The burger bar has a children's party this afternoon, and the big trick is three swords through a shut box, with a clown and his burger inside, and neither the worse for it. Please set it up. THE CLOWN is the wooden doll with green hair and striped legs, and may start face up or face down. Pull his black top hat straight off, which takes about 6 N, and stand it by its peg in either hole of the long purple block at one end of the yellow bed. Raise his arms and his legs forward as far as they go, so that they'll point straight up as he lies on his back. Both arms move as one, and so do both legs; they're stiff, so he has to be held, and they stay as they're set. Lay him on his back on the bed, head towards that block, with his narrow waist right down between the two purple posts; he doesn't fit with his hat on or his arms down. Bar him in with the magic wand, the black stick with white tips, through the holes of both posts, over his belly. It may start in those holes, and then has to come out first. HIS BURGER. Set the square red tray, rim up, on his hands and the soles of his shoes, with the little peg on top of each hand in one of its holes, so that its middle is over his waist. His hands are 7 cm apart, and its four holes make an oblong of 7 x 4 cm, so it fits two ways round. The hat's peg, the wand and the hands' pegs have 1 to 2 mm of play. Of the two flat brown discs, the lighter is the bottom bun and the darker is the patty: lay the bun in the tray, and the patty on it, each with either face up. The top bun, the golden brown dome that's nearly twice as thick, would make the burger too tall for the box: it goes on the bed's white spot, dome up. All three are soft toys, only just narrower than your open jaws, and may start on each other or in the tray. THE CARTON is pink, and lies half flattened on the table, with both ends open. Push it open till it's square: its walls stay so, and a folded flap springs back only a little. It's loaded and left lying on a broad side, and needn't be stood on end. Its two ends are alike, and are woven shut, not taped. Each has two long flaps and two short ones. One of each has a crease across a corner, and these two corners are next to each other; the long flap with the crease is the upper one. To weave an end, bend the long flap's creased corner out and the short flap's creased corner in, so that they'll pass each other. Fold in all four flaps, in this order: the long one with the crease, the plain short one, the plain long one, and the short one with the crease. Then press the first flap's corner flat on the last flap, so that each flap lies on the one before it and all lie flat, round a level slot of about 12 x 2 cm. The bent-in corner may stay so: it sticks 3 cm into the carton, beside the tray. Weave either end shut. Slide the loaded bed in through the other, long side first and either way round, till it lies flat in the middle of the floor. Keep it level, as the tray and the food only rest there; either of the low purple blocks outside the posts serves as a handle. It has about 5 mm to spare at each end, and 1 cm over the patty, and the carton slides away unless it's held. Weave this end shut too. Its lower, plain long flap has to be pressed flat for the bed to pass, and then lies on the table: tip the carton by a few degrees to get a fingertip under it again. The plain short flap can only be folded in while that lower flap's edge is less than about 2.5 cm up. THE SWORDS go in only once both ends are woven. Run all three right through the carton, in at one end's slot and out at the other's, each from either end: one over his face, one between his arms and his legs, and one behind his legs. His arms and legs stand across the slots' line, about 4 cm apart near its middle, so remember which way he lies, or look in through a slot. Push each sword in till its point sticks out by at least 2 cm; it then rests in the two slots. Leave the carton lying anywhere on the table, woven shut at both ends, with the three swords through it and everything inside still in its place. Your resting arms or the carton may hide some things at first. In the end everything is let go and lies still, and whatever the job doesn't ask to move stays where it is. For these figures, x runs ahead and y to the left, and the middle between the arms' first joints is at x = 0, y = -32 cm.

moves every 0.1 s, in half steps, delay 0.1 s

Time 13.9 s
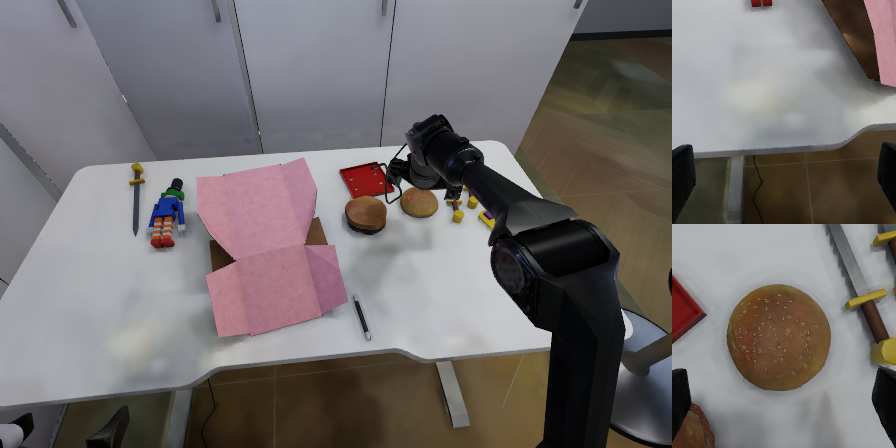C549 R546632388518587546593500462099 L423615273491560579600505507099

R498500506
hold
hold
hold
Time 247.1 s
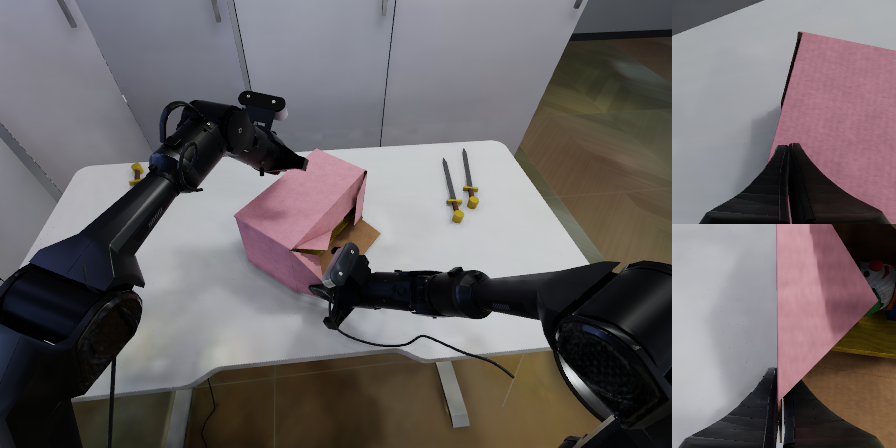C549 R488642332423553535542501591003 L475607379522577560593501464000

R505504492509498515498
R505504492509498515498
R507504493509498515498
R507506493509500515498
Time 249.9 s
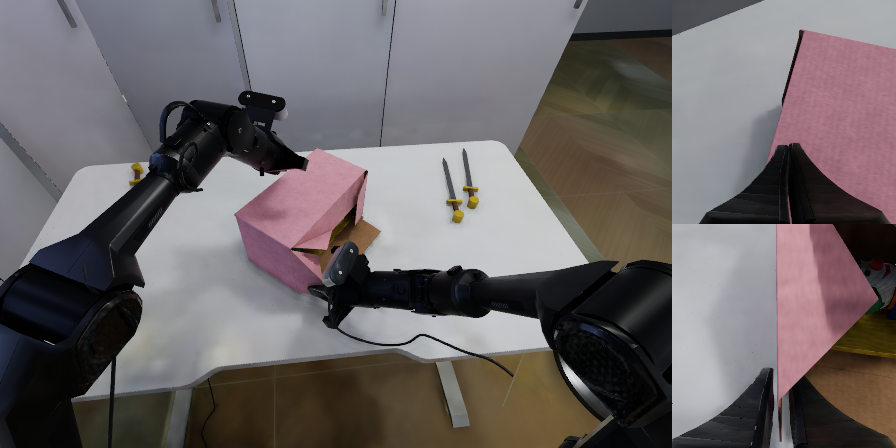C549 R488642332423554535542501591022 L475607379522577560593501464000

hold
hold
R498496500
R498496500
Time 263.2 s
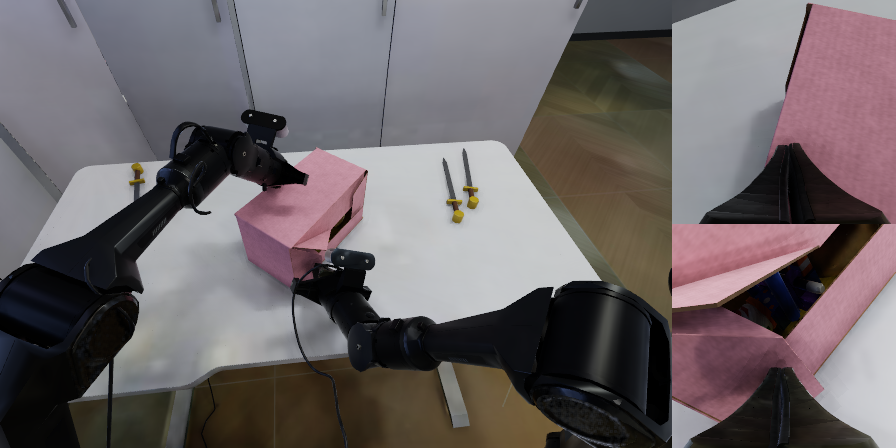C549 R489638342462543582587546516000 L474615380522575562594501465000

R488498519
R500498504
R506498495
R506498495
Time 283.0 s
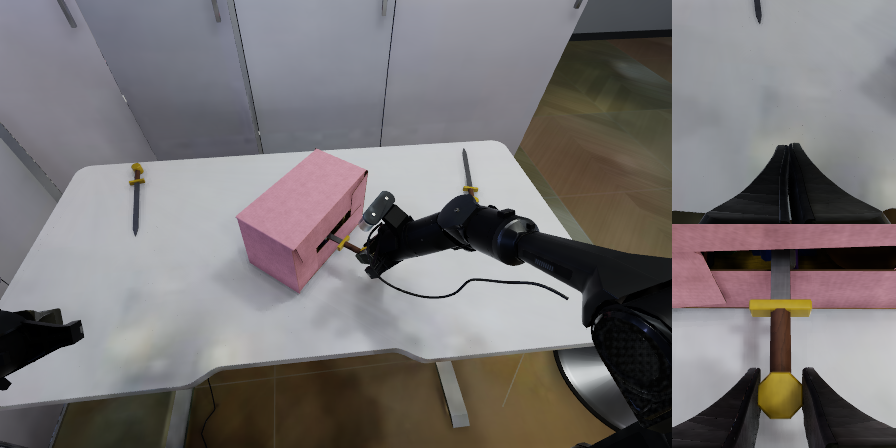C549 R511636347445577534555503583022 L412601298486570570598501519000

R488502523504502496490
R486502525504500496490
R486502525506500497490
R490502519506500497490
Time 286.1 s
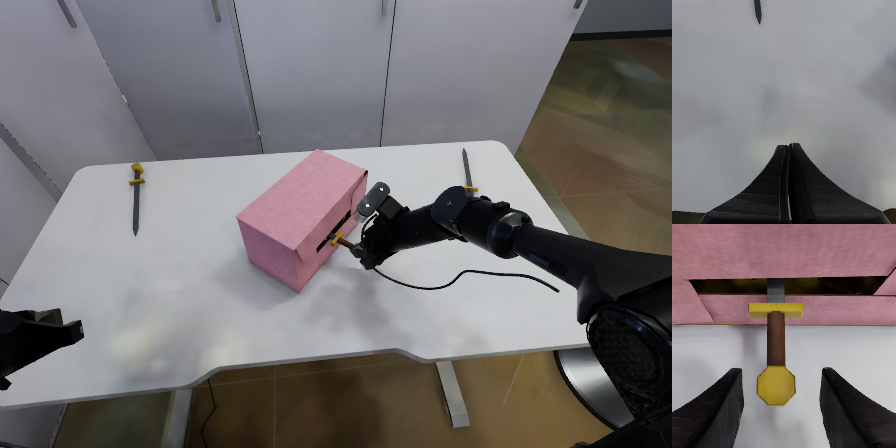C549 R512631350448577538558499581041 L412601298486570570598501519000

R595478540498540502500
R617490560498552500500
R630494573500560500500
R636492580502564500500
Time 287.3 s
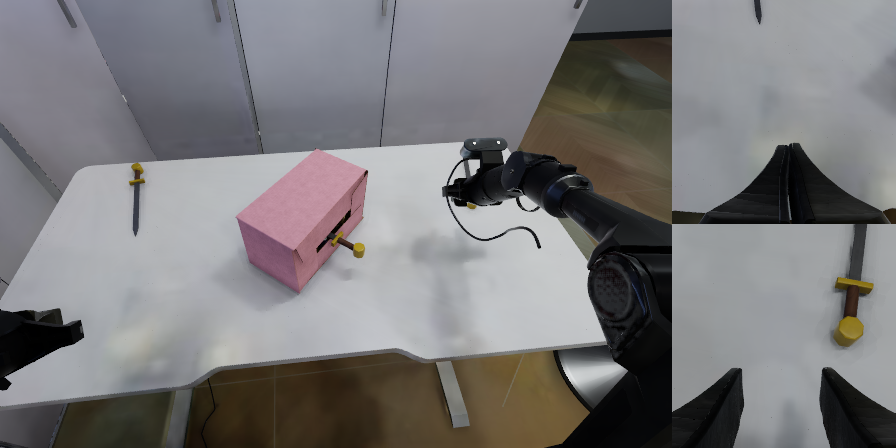C549 R571630384500578562600501499041 L412601298486570570598501519000

R570502532498532500500
R543504514496518500500
R524502504496510500500
R514502497
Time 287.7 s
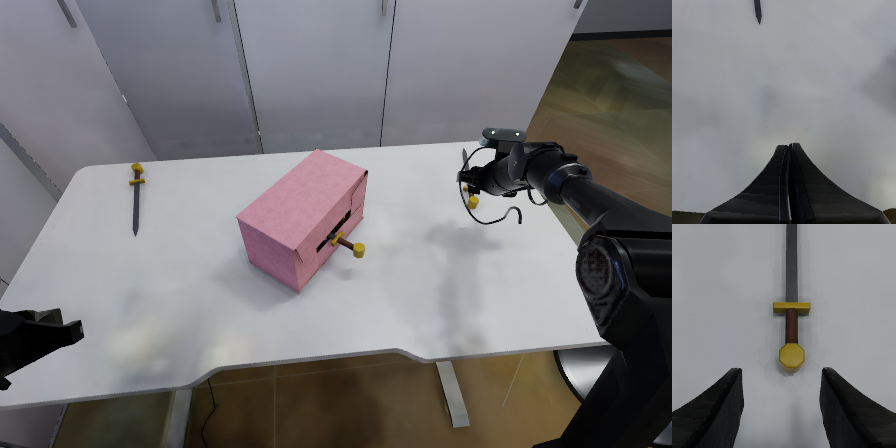C549 R578630388508579561599501486041 L412601298486570570598501519000

R510502497
R508502499
R508502499
R508500499
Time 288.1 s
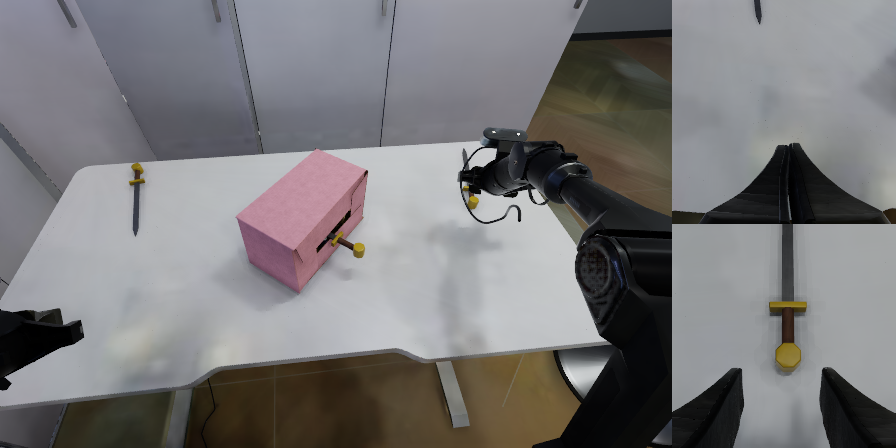C549 R579631388509579560599501485041 L412601298486570570598501519000

R506500499
hold
hold
hold
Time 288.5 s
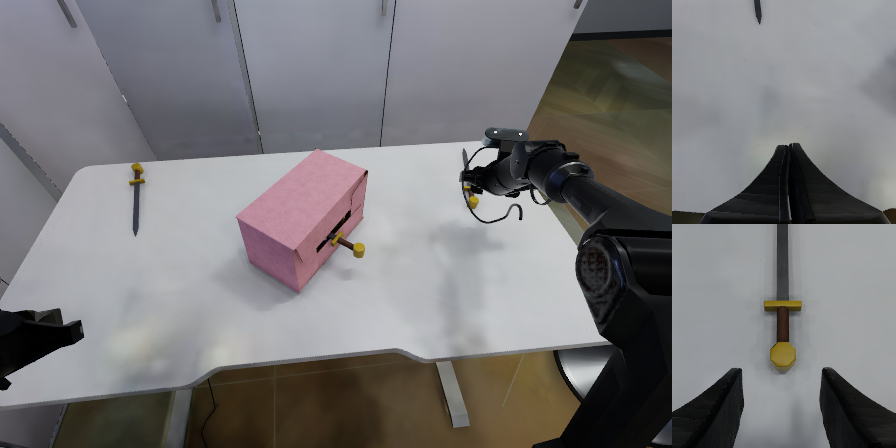C549 R579631388509579560599500485041 L412601298486570570598501519000

hold
R502520504
R501540510
R503556516
R504566518
R503546512
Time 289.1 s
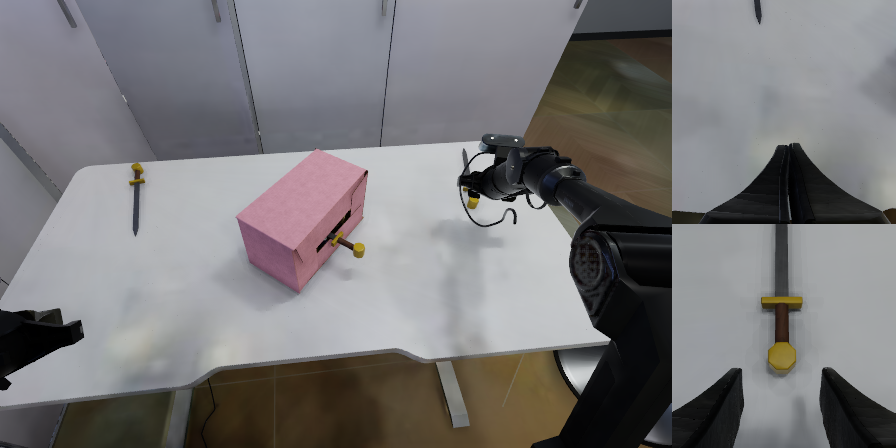C549 R580636390509580559599500485041 L412601298486570570598501519000

R503536512
R501530514
R503530516
R502528518
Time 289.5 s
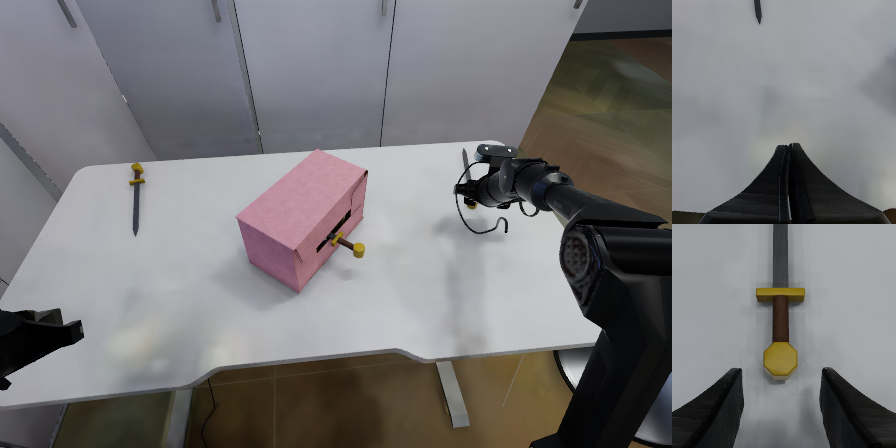C549 R580643391509580559599500485041 L412601298486570570598501519000

R502522520
R502514522
R502508520506498499500
R502506520506498499500
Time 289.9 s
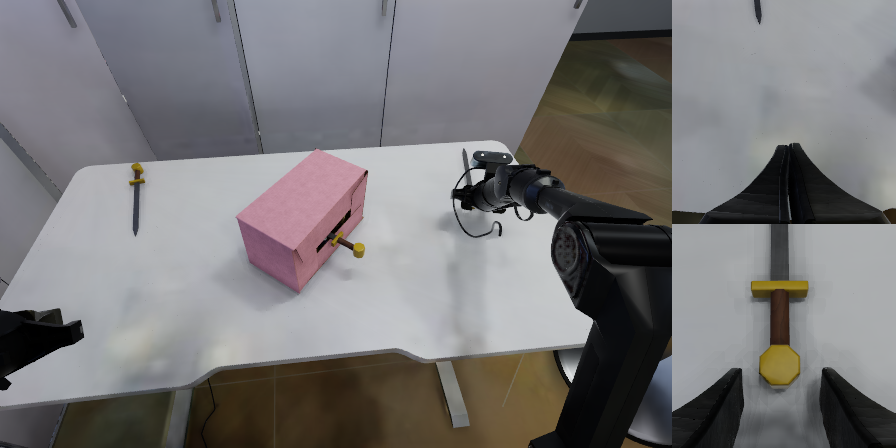C549 R581648393509581558599500485041 L412601298486570570598501519000

R502506520506500499500
R500506520
R501504516
R499500512
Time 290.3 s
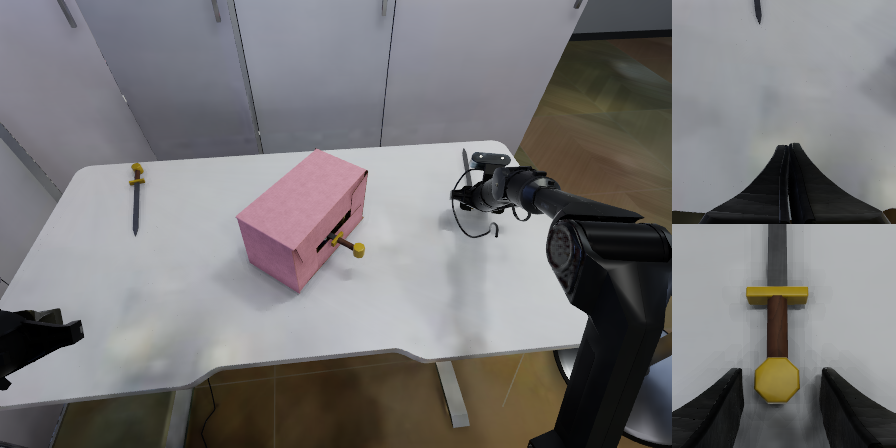C549 R581651395510581558599500484041 L412601298486570570598501519000

R497496510
R497494510
R497492510
R497492508
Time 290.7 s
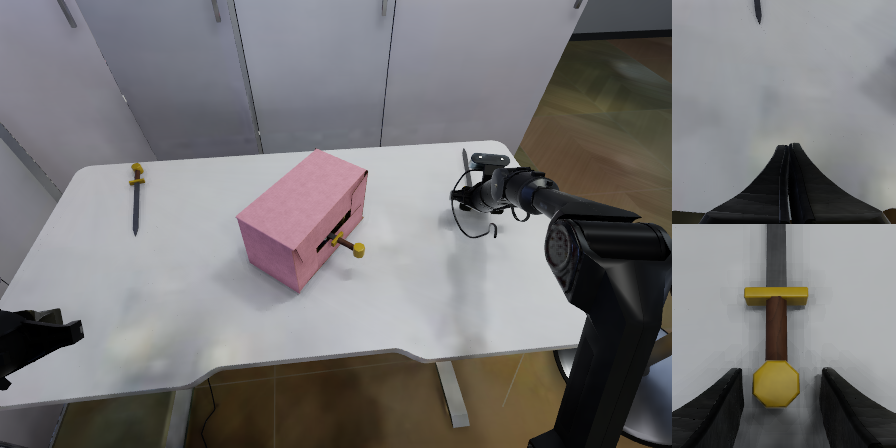C549 R581651395510581559599499484041 L412601298486570570598501519000

R497494508
R496494506
R498496504
hold
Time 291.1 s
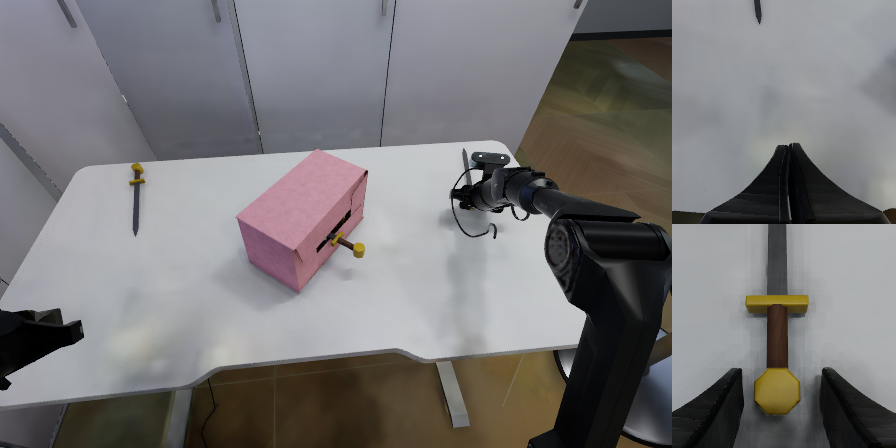C549 R581651396510579560599500484041 L412601298486570570598501519000

hold
R498498500500498500460
R498500500500498500460
R498500500500500502473
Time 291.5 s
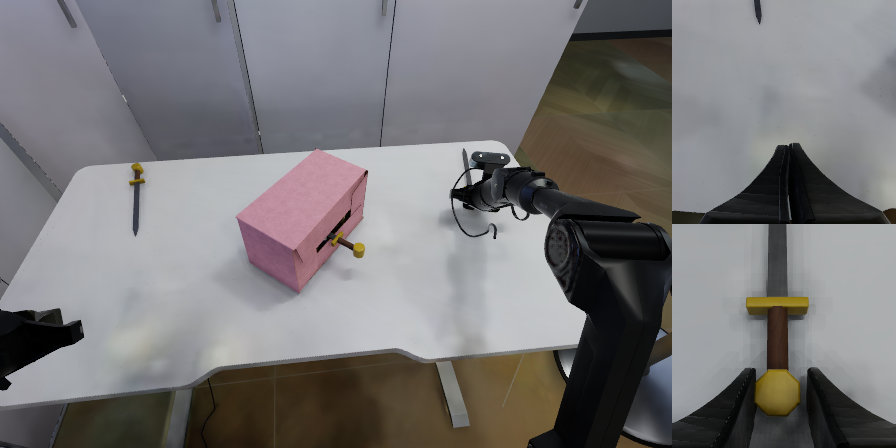C549 R581650396510579560599499485024 L412601298486570570598501519000

R498500500500500502479
R498500500500500502479
R498500500500500500479
hold
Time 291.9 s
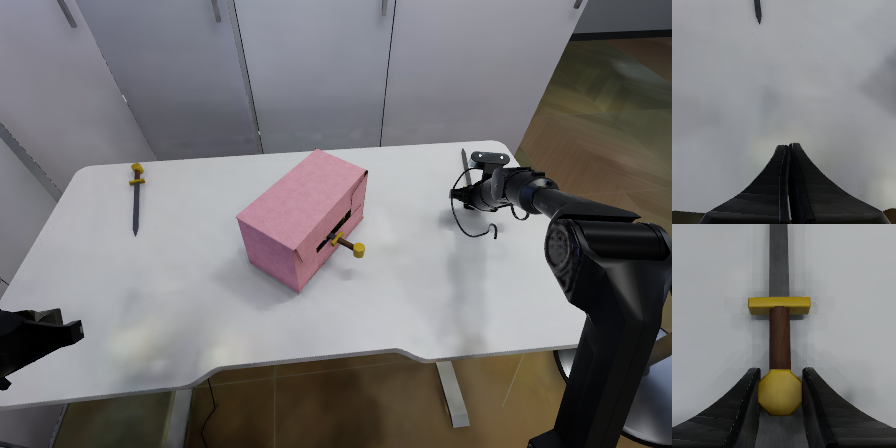C549 R581650396509579560599500485022 L412601298486570570598501519000

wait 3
R500474498
R502446498
R521420490500500496490
R540402483502498494490
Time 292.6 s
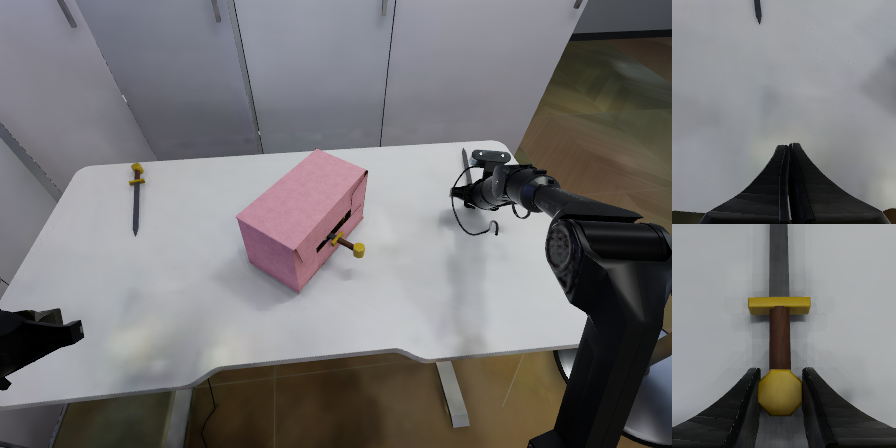C549 R581648396509580559599500485022 L412601298486570570598501519000

R544392452505490490490
R539392421503484490490
R489408393501474494490
R446426379496466498490
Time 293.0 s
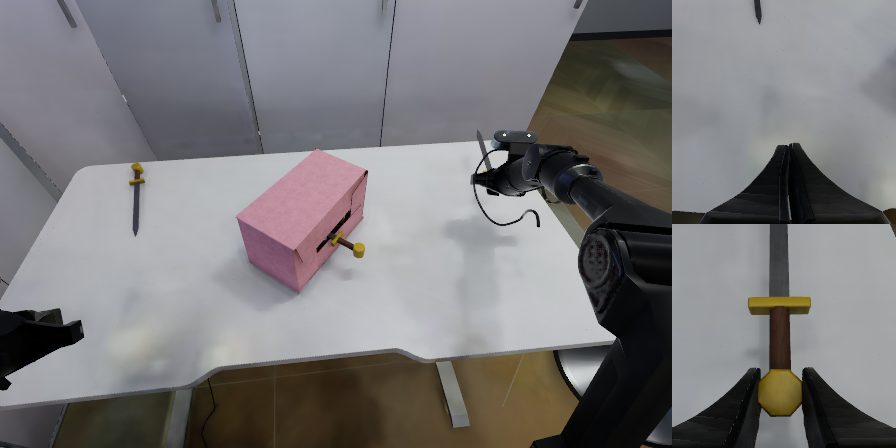C549 R587631388509578562599495491022 L412601298486570570598501519000

R417444369496460500490
R407452366498458502490
R401460363502454502490
R401466361504454504490
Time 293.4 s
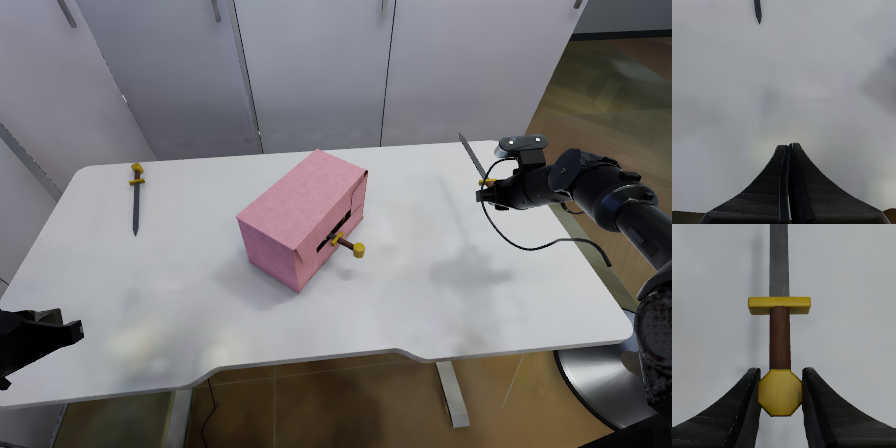C549 R573619365495578563599495514022 L412601298486570570598501519000

R402476359508452505490
R402484357510452505490
R402492355514450505490
R402500355516448505490
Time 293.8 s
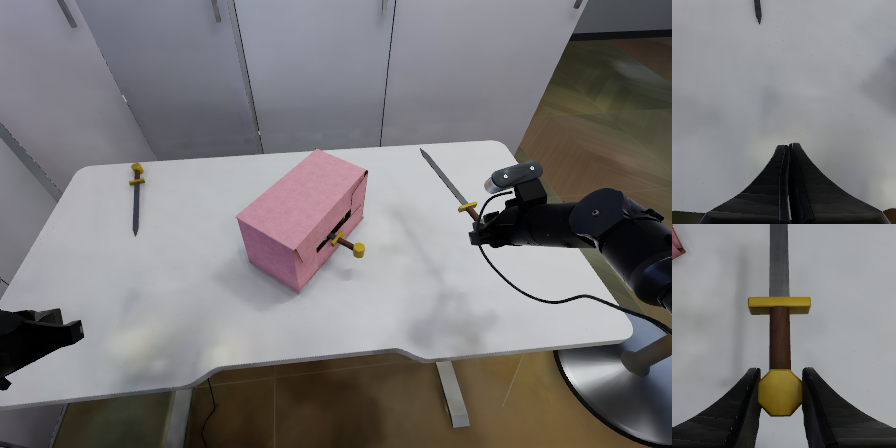C549 R560615345479574563593495536022 L412601298486570570598501519000

R407526366512444503490
R410548374508440501490
R429580410494438498490
R447600439482438496490
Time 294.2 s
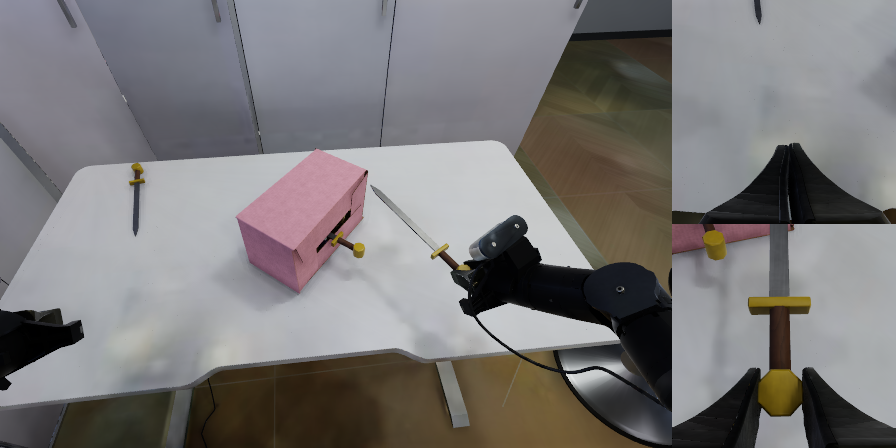C549 R545621322459571557576492565022 L412601298486570570598501519000

R465590465478448498490
R476578474478460500490
R484546481486476503490
R487522483492486505490
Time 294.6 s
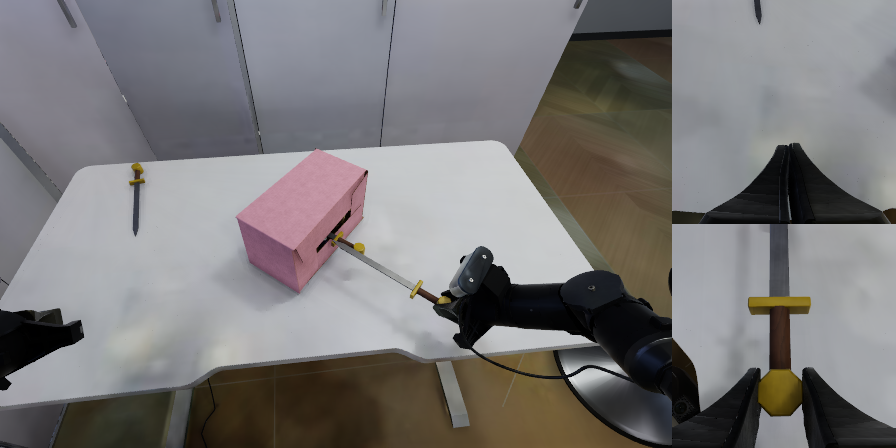C549 R542633319451577540559495581022 L412601298486570570598501519000

R489510487493494507490
R491506489493498507490
R491506489493498507490
R491504487494498505490
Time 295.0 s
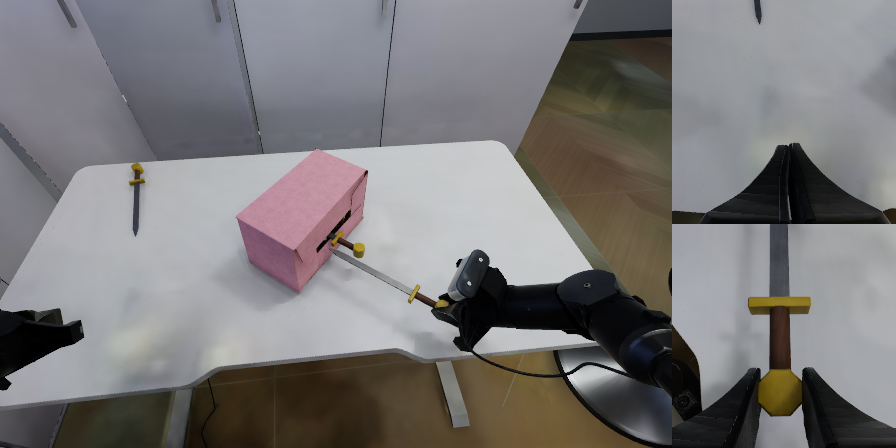C549 R542635318449577538556496583022 L412601298486570570598501519000

R491504489496498506490
R495502494
R496502498
hold
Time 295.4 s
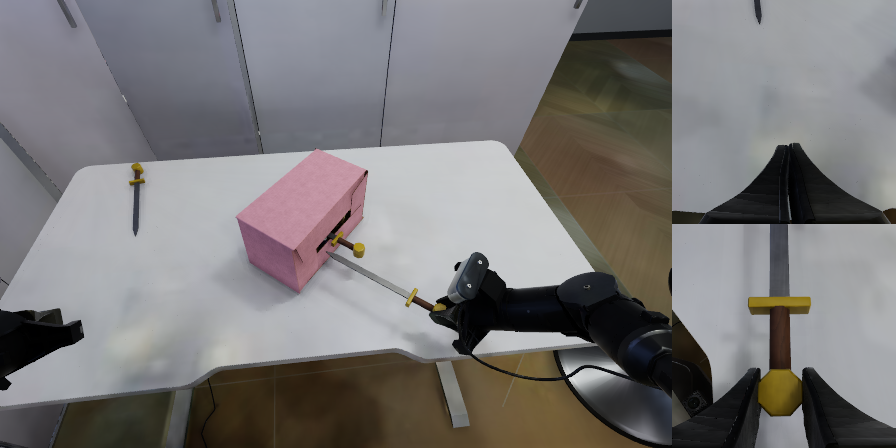C549 R540635317447577536556500583022 L412601298486570570598501519000

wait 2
R492500505
R483500513
R476500520
R476496528
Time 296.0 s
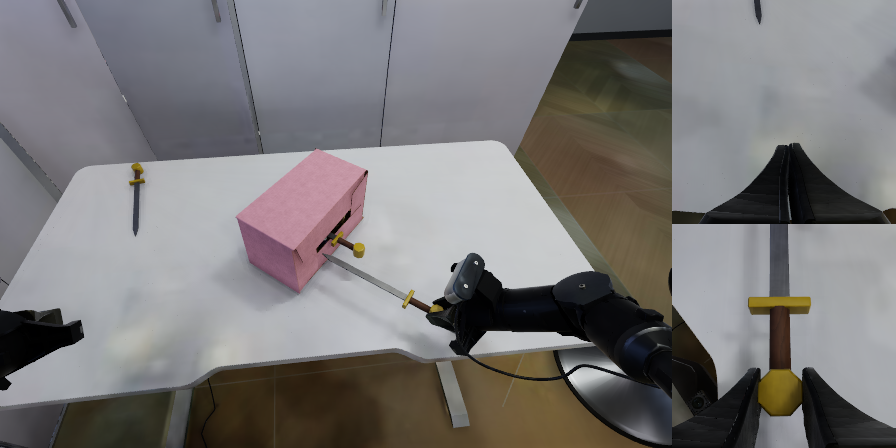C549 R538636317446577534554502584022 L412601298486570570598501519000

R467492539504506498490
R456490548504506498490
R447490556506506499490
R443488559506506501490
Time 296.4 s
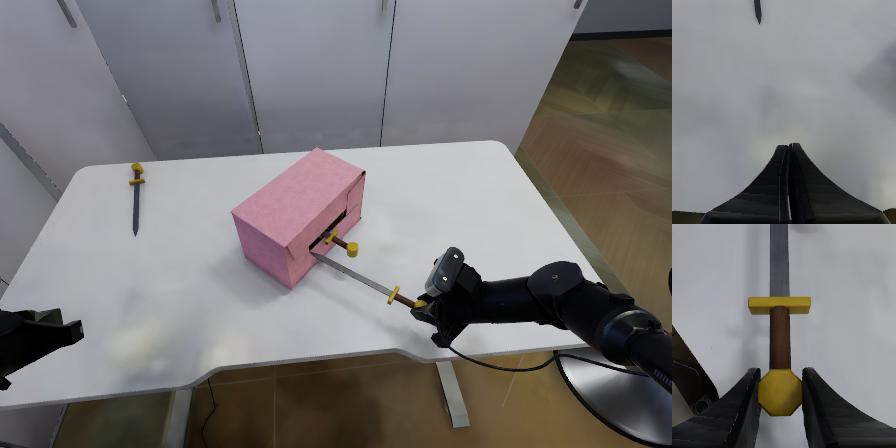C549 R532637320446577533554502584022 L412601298486570570598501519000

R441488559506506501490
R439488557506506501490
R439488557506506501490
R439488557506504501490
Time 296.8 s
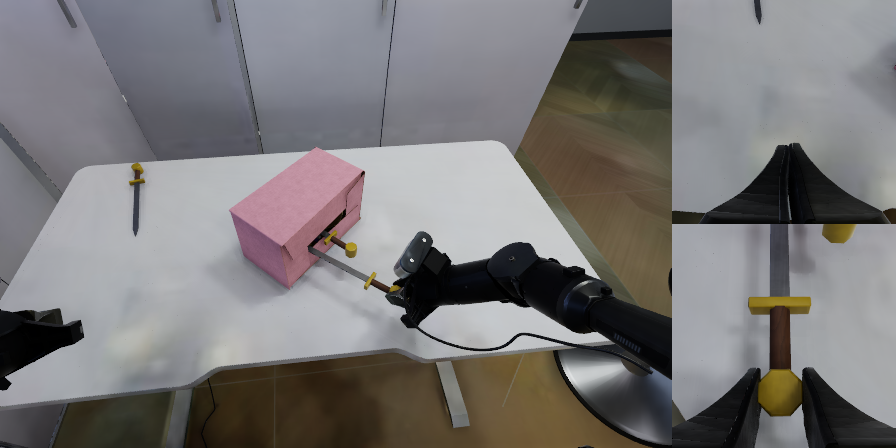C549 R521637328446577533555503584022 L412601298486570570598501519000

R445486556506504499490
R449486552508504499490
R460488543508502499490
R467488537508502499490
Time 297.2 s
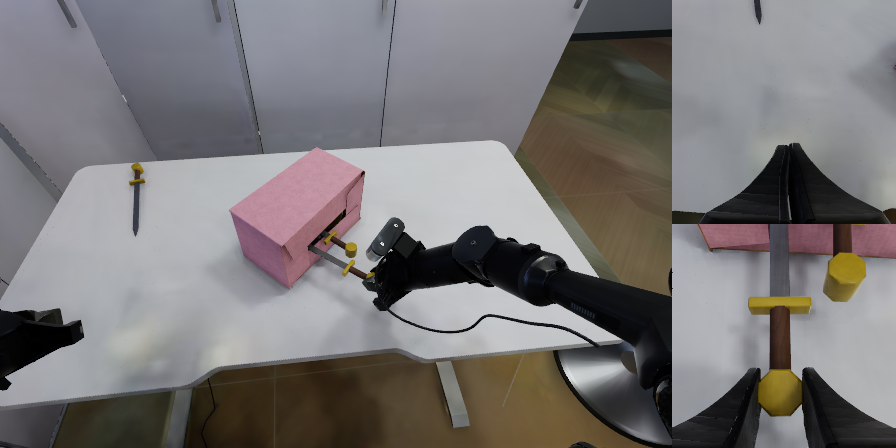C549 R513637334446577533556504583022 L412601298486570570598501519000

R471488536508502499490
R471486536508502499490
R482486529508502499490
R482488527508502499490
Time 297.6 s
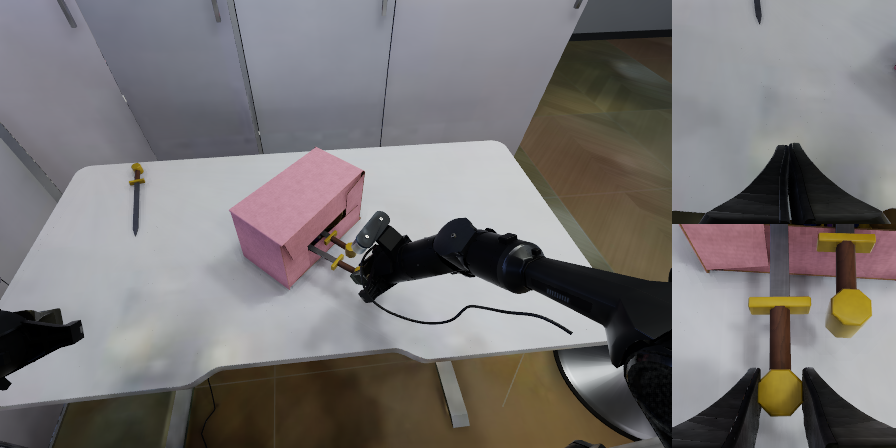C549 R508637337446577533556504583022 L412601298486570570598501519000

R482490527508502499490
R482490529508502499490
R488490523510500499490
R488490523508500497490
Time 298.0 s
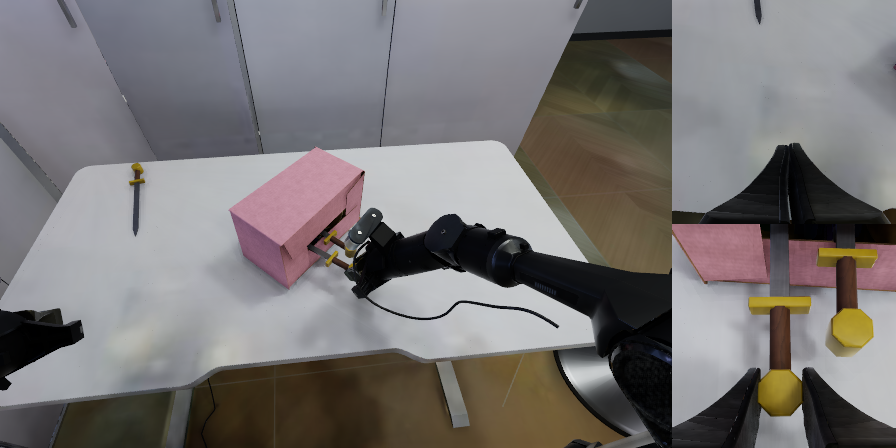C549 R506637339446577533556504583022 L412601298486570570598501519000

R486492525508502499490
R482492527508502499490
R482494525508502499490
R486494521508502499490
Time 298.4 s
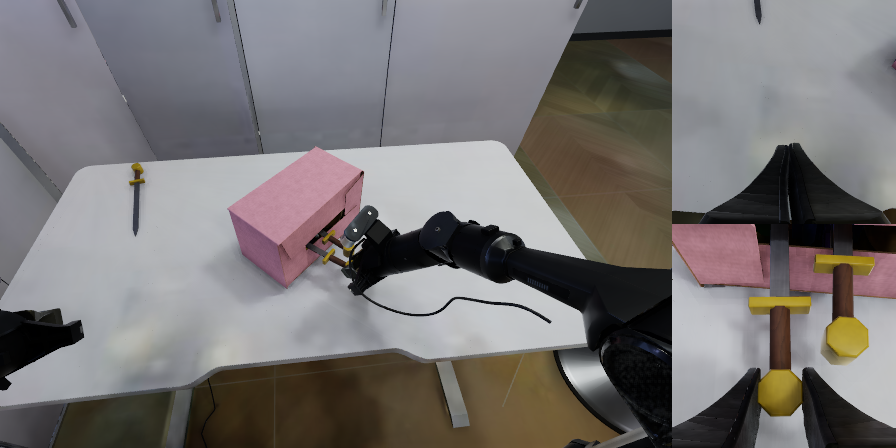C549 R504637340446577533556503583022 L412601298486570570598501519000

R491494517508502499490
R495494516508502499490
R497492514506502499490
R497494514506500499490
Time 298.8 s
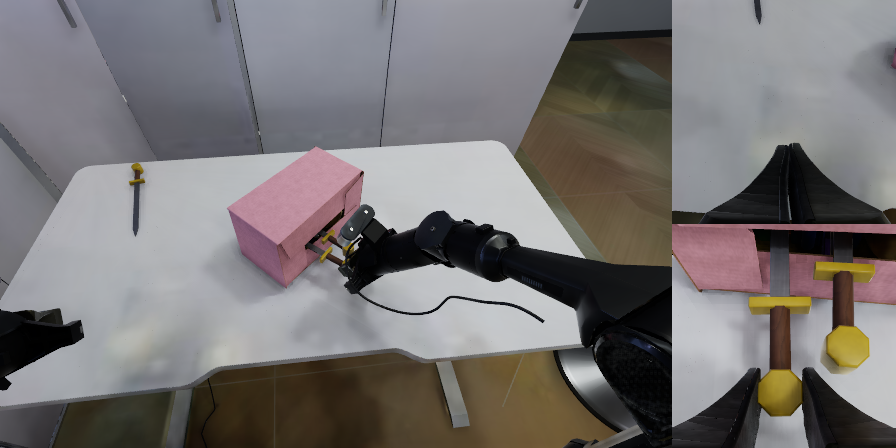C549 R503638341446577534556503583022 L412601298486570570598501519000

R497492514506502499490
R499494512506502499490
R499494508
R500494504
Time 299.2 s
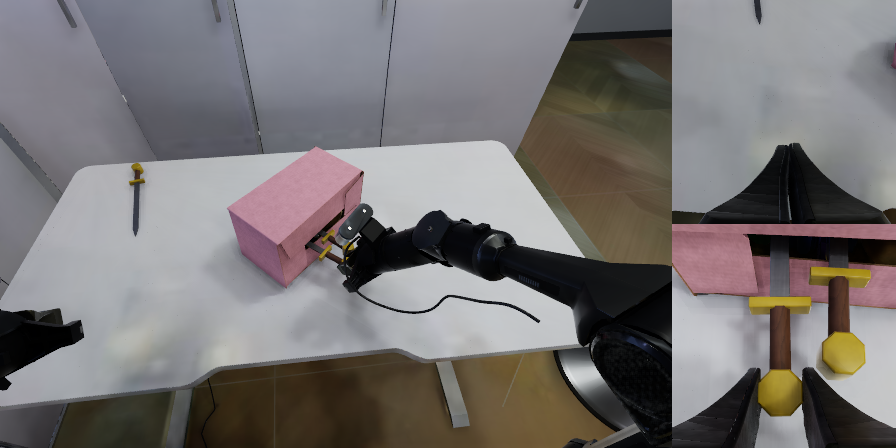C549 R503638342447577535557501582022 L412601298486570570598501519000

R500494502
R500494502
R500494502
R500496500
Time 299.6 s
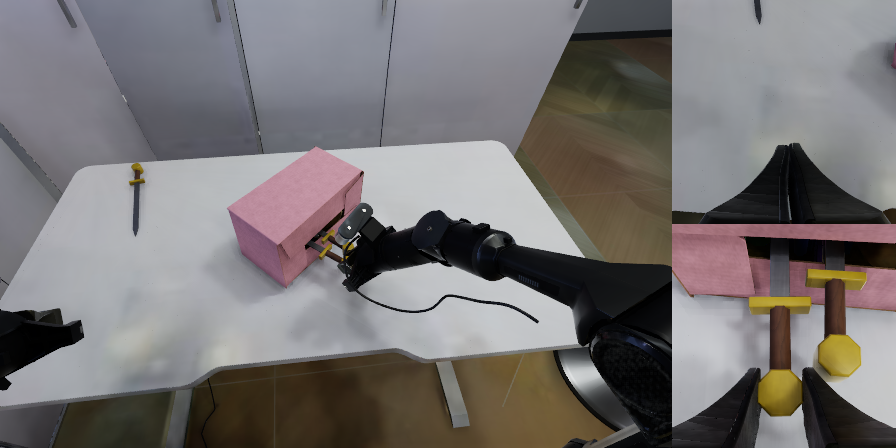C549 R503637343447577536557500582022 L412601298486570570598501519000

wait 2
L512506523497498488500
L522514544494498477500
L534522575491494461500
L538526594490492453500
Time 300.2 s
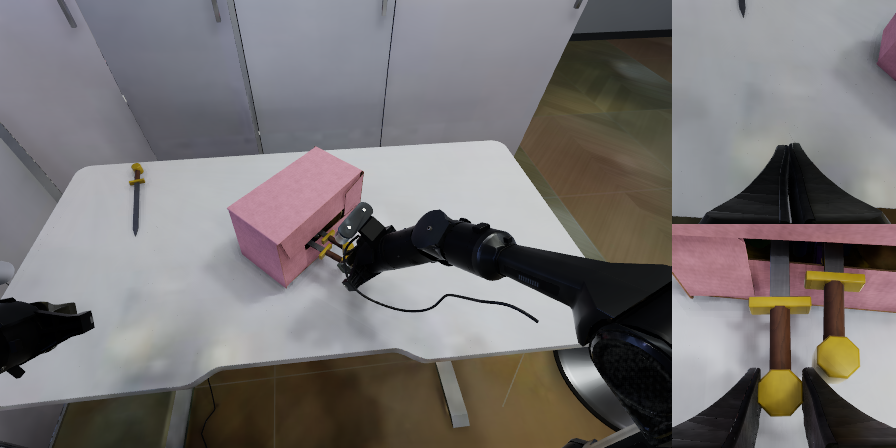C549 R503637343447577536557500582022 L415603303493574567598493518000

L547530608488492447500
L552532615489492443500
L558530619489492439500
L560530620489494439500
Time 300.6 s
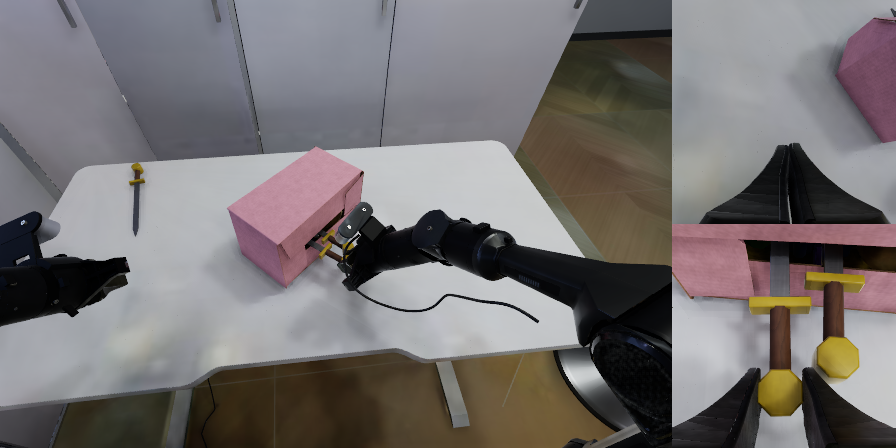C549 R503637343447577536557500582022 L422609320514579560591466523000

L560530622489494439500
L562528620489494439500
L562528620489494437500
L562528618489494437500
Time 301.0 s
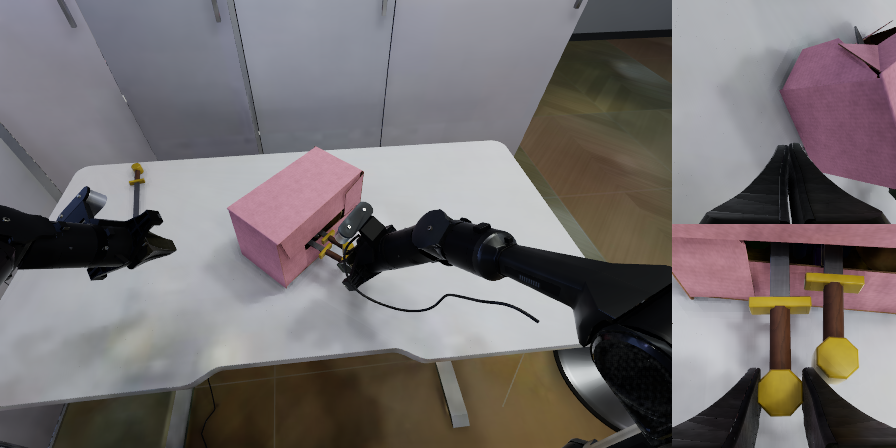C549 R503637343447577536557500582022 L432617342543573554570436531000

L559524607489496441500
L558520597490500447500
L550512572494502457500
L544508554495502465500
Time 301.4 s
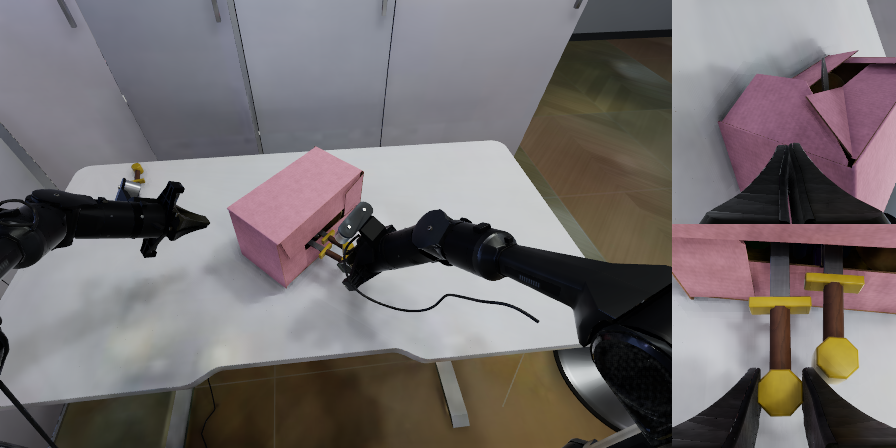C549 R503637343447577536557500582022 L439623359560561552547421539000

L530500529498502480500
L521494512499504488500
L514490499501504494500
L512490497
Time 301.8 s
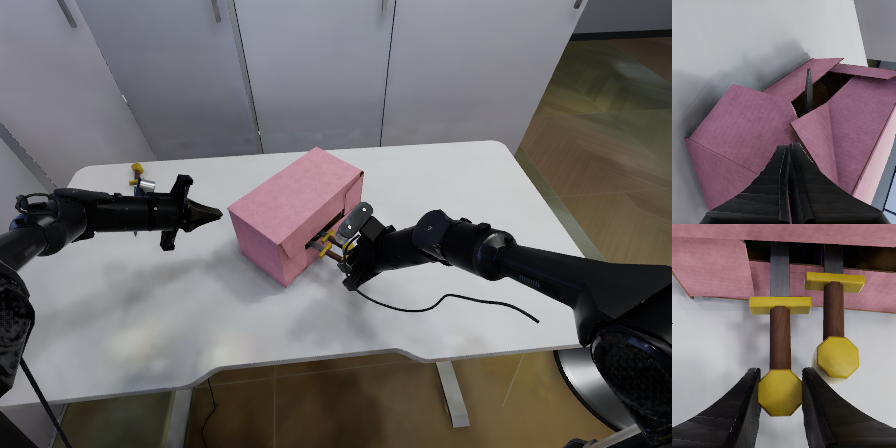C549 R503637343447577536557500582022 L441624363565557551540418540000

L512490497
L512490497
L510492497
L506494497
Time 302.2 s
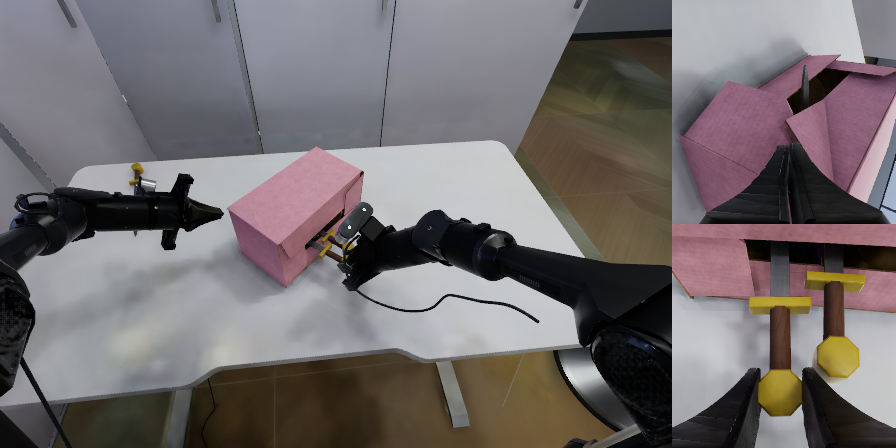C549 R503637343447577536557500582022 L442624363566556550540417540000

L502496498
hold
hold
R505498490500504500490
R512496481500508500490
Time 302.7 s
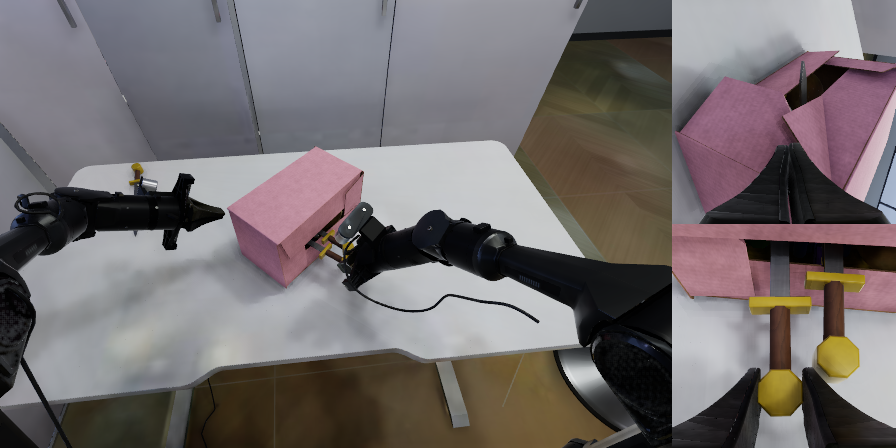C549 R503637342447577536557500582022 L443623363566556550540417540000

R518494475500510500490
R520494476502512500490
R531496470504510500490
R539498465504506498490
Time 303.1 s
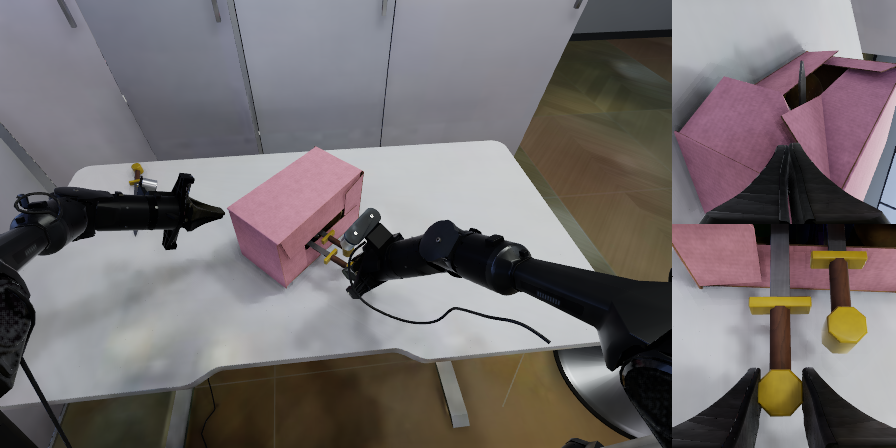C549 R506636337449577539562501578022 L443623363566556550540417539000

R547500462
R551500464
R555500465
R553500462
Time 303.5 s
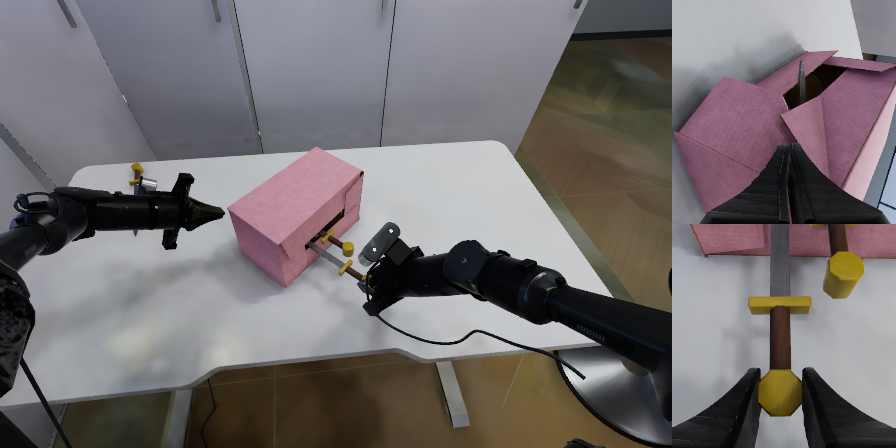C549 R514636330450576541563499578022 L443623363566556550540417539000

R552502458
R552502456
R552504454
R550502454
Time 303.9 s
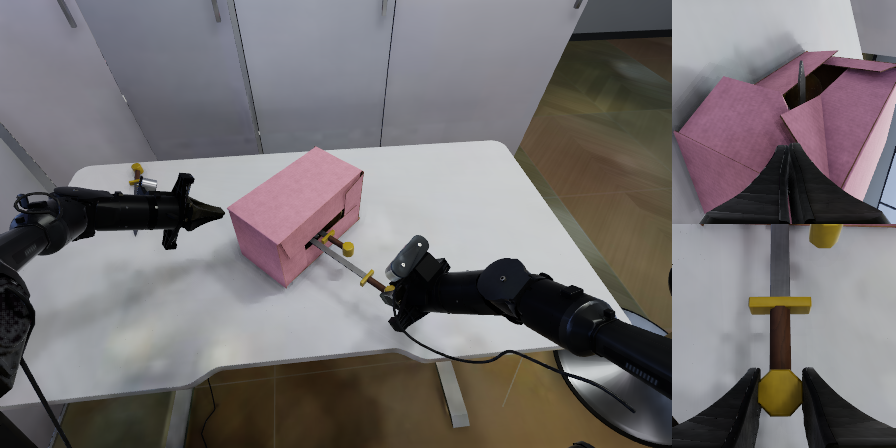C549 R523635324450576543564498577022 L443623363566556550540417539000

R550502454
R550502454
R545484472496500500490
R537464487496504500490
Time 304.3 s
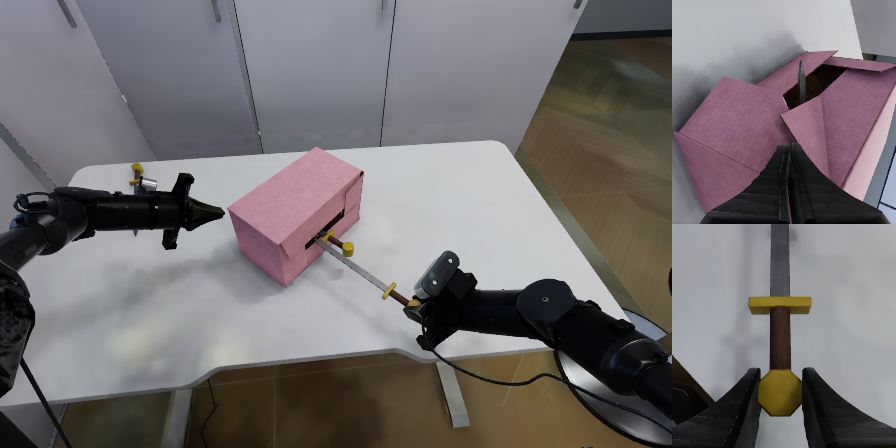C549 R532634318450575543564499577022 L443623363566556550540417539000

R554462531496518500490
R572466568496534500490
R595502592496544498490
R608538599494550498490
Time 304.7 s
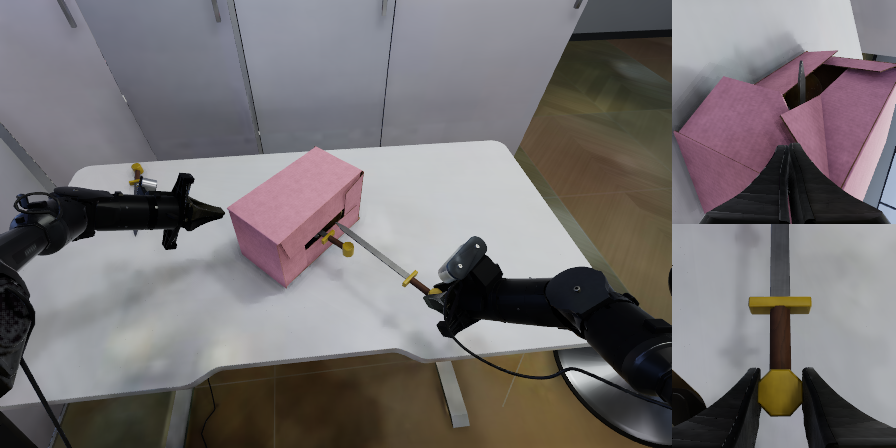C549 R542629325457576548575501566022 L443623363566556550540417539000

R598570581496540496490
R579582565498532498490
R551574538498520498490
R535566517496514498490
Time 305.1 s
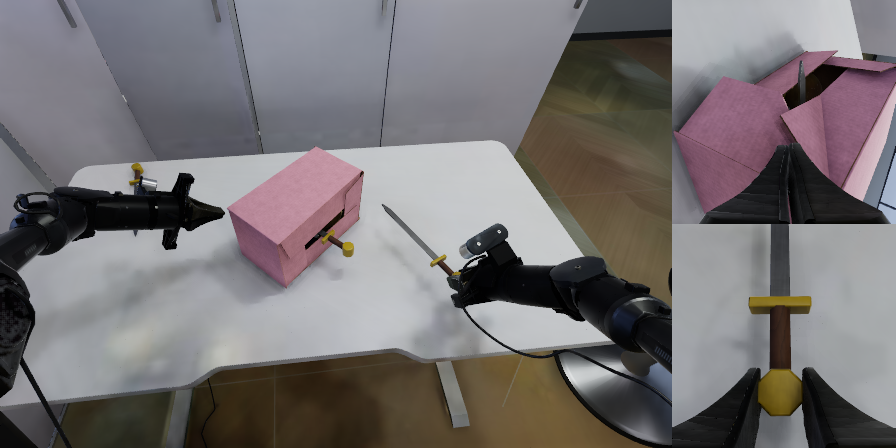C549 R555641336468577555587501550022 L443623363566556550540417539000

R520550506496506498490
R512542503
R506538501
R504536500
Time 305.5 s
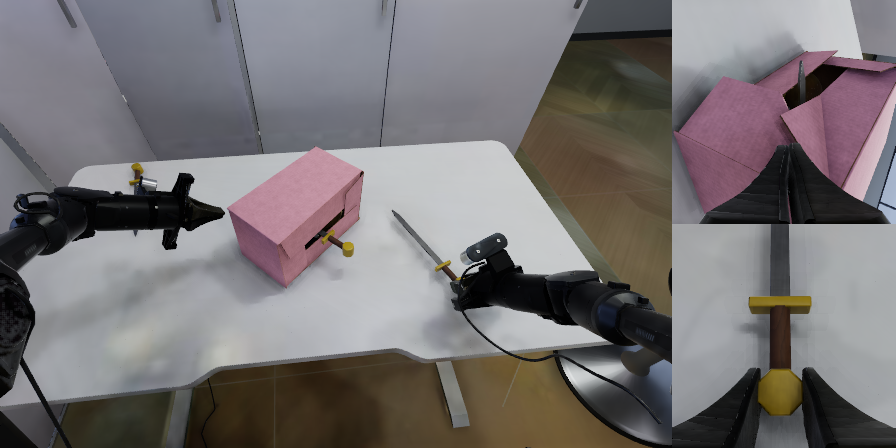C549 R557647337471578555588500548022 L443623363566556550540417539000

R504526498
R504518498
R502512498
R502512498
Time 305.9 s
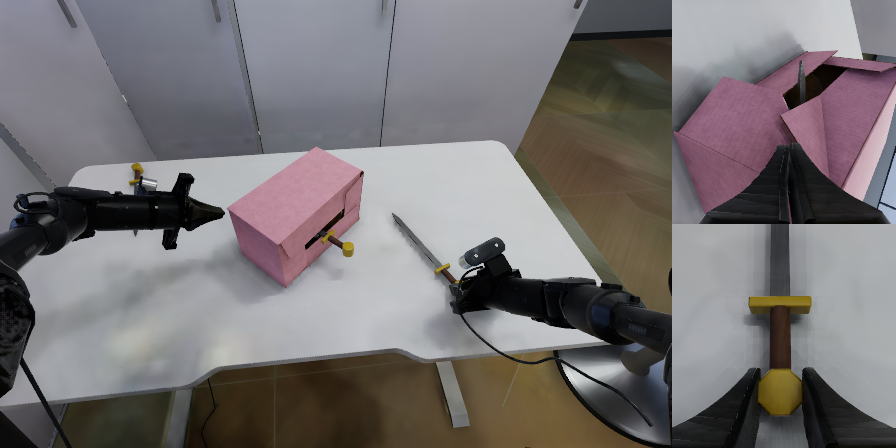C549 R558649337471578556588499547022 L443623363566556550540417539000

R502512498
R502512498
R502508498
R500504498
